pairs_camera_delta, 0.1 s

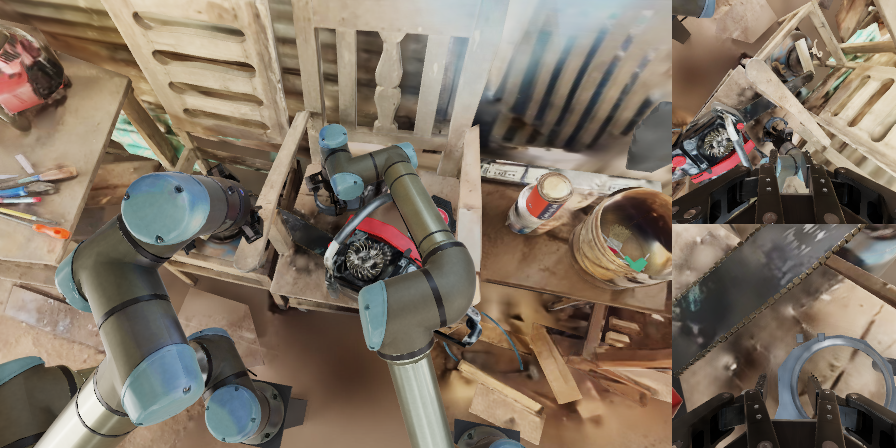R 1 -56 1301, 2 54 84, -34 -79 52, 46. L -153 -39 723, 8 -8 99, -50 -87 -3, 28. Camera 1198, -8 -41 -91

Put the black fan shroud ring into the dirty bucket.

R: position x=+0 y=+2 z=+5 rotation rx=-0.3 ry=+0.1 rz=-0.1 grip=-1 | L: position x=+0 y=+0 z=+0 rotation rx=+0.0 ry=-0.1 rz=+0.0 grip=-1
